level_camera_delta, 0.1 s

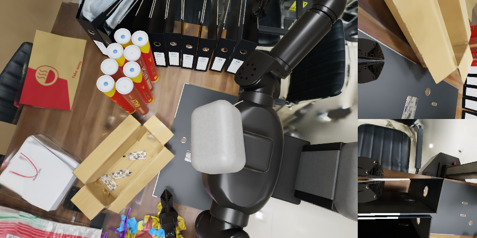R 350 779 605, -2 93 -37, -100 1 6, 3. L -64 1030 -174, -14 60 79, 99 4 15, 0. Camera 1112, 0 98 19, 100 0 0

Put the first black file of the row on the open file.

R503497484500507500497 L500500500
